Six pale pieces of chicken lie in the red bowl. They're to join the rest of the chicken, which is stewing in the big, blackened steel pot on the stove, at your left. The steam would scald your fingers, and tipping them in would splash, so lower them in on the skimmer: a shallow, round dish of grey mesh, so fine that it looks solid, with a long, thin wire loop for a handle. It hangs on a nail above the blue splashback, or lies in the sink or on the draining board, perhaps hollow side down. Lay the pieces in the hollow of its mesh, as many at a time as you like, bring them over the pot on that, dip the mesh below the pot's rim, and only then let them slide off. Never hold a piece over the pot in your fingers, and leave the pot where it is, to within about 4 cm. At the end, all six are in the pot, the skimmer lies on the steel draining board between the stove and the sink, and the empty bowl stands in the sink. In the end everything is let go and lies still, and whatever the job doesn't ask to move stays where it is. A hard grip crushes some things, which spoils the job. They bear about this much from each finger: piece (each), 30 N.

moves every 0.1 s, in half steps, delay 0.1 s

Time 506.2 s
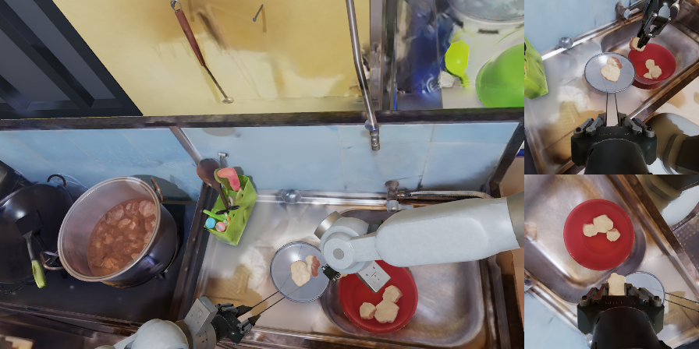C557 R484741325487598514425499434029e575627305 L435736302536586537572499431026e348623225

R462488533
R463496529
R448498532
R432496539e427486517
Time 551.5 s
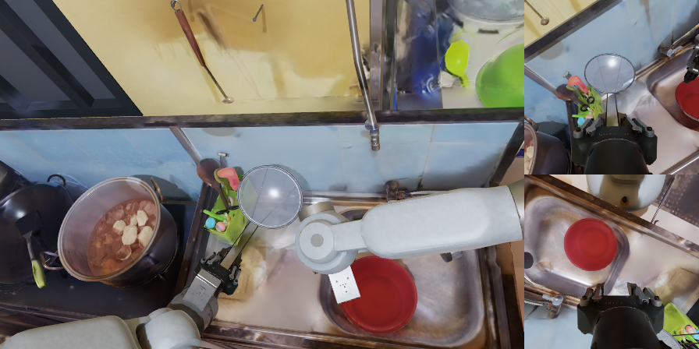C557 R485719321495598518403500475045e574620305 L432703329514567573579537451026e378576250

L516574491501492476490e460592534
L509544498501494484490e470562518
L506544499503494484490
L510554502507492479490
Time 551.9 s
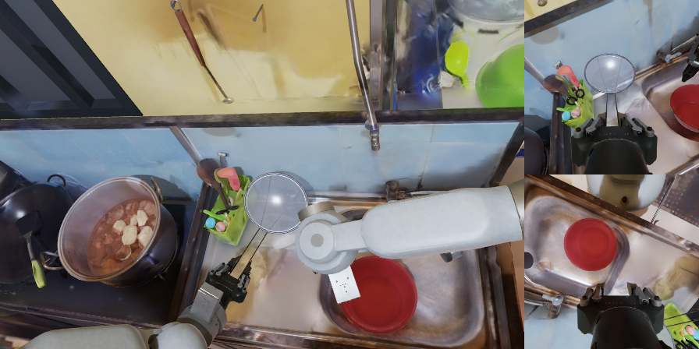C557 R485719321495598518403500475045e574620305 L435714328520564574585526454026e372590256

L506574493501490476490
L502542498501494486490e478560506
L502542500503494486490e478566499
L508554502504492480490
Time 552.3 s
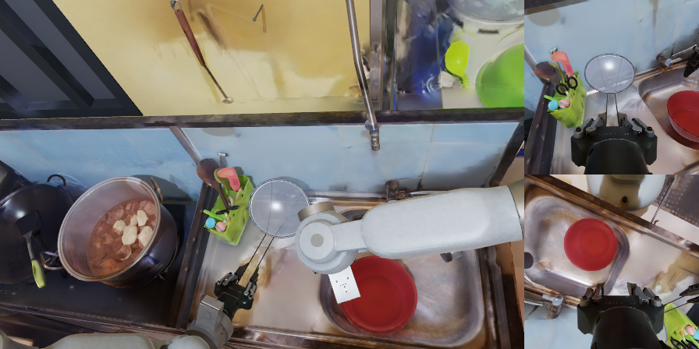C557 R485719321495598518403500475045e574620305 L436726327525559577590515459026e369604259

L503574495503490478490
L502542502503494486490e475574484
L498546502502494490490e472574476
L501556506502494488490
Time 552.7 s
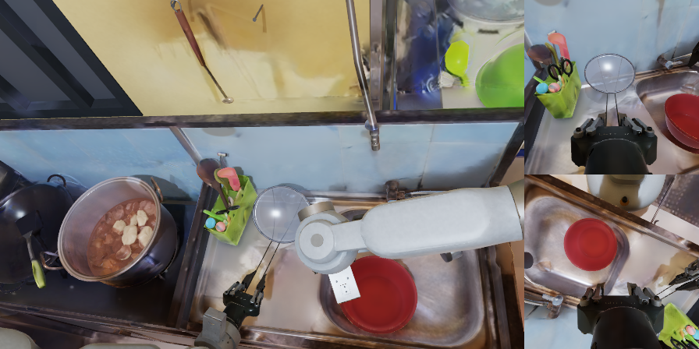C557 R485719321495598518403500475045e574620305 L438737326528554579593505463026e365620259

L500574498500494490490
L499544506503496495490e487566477
L499540506e480564467
L492550507
